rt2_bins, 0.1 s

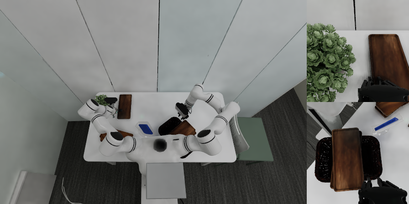R 261 -171 199, -12 17 -98, 81 58 0, 17. L 405 349 22, 43 1 -90, -1 -100 -2, 14. Camera -186 23 1305, 46 1 -89, -1 -100 -2

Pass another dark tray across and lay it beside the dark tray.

0 123 130 125 127 128 130 182 128 128 128 128 128 128 201
